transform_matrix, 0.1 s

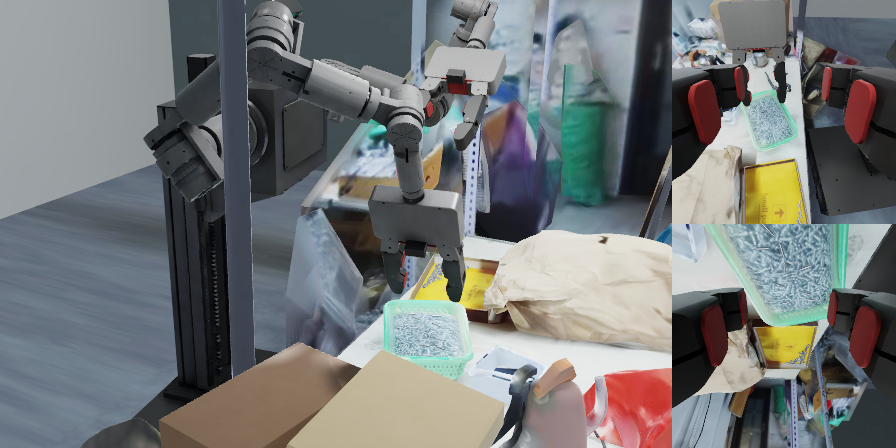R 524 -171 166, 0 49 -87, -100 0 0, 106. L 479 32 448, -10 -83 -55, -99 15 -3, 106. Base. Head 3 49. Camera 889 -1707 884, -33 88 -34, 94 35 0
right matrix: -0.001 -1.000 0.001 0.524 -0.874 0.001 0.486 -0.171 -0.486 0.000 -0.874 0.166; gripper: 0.106
left matrix: -0.107 -0.989 -0.103 0.479 -0.537 0.145 -0.831 0.032 0.837 -0.034 -0.547 0.448; gripper: 0.106
base: 0.000 0.000 0.000
head: 0.051 0.851

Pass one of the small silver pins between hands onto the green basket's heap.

right matrix: 0.001 -1.000 0.000 0.525 -0.874 -0.001 0.487 -0.176 -0.487 0.000 -0.874 0.175
left matrix: -0.107 -0.989 -0.103 0.479 -0.538 0.145 -0.831 0.032 0.836 -0.034 -0.547 0.448; gripper: 0.105
base: 0.000 0.000 -0.001
head: 0.051 0.849
